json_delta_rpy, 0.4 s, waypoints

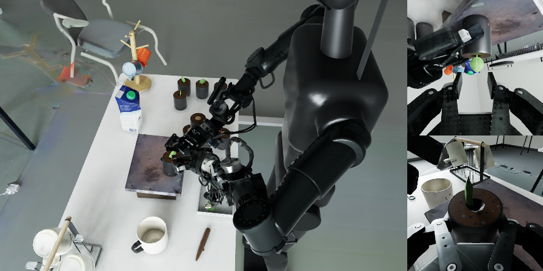R 437 57 132, 59 74 -32, 78 -62 0, 63. L 392 75 213, 63 -59 -51, 72 68 12, 43. Camera 240 753 1057, 8 -67 -73, -99 -12 0

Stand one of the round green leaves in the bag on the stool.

{"right": {"position": {"x": 0.5, "y": 0.0, "z": -0.5}, "rotation": {"roll": -0.2, "pitch": 0.0, "yaw": -0.2}, "grip": 0.59}, "left": {"position": {"x": -23.2, "y": 26.9, "z": 30.5}, "rotation": {"roll": 0.2, "pitch": -0.1, "yaw": 0.4}, "grip": 0.50}}
